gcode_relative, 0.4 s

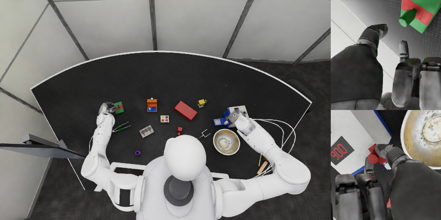R 466 -408 156, 17 -47 -87, -93 -35 1, 15, tips -48 -85 193, -47 -107 193, -28 -79 95, -8 -80 88, 11 -86 81. L 573 473 81, 55 -44 -71, 38 89 -26, 31, tips -50 79 191, -49 120 192, -26 85 90, -5 87 85, 13 92 75. Camera 33 53 1293, 40 2 -92, 6 -100 0

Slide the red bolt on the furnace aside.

T1 G91 G1 X-10.7 Y-2.0 Z0.5 A0.0 B0.0 C0.0 S2.9
T2 G91 G1 X0.0 Y0.0 Z0.0 A0.0 B0.0 C0.0 S34.0
